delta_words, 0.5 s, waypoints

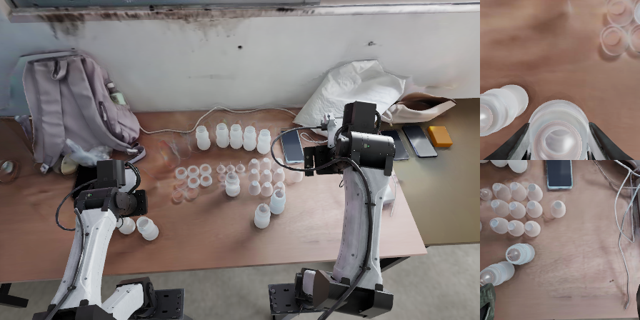R 216 608 393, 0 88 48, 100 -2 4, 98. L -312 767 351, -5 92 40, 99 0 13, 38. Camera 933, -1 83 55, 100 1 0

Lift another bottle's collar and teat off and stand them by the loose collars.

R right 0 tipaway 0 L right 70 down 85 away 95 cw 14 close 5
